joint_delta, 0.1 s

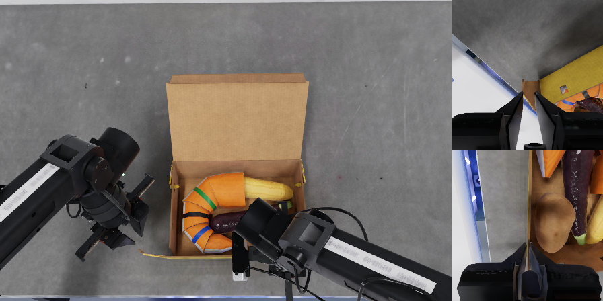R joints 55 84 56 -56 9 -38, 172 -107 69, 19 -1 -98, 98 3 19, 2. L joints -25 85 66 -74 15 -79, 191 157 107, -18 -21 -96, 81 -59 -2, 16. Camera -15 -15 848, 46 2 -89, 2 -100 -1

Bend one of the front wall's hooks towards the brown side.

R452547549459436451498 L500500500500500500501
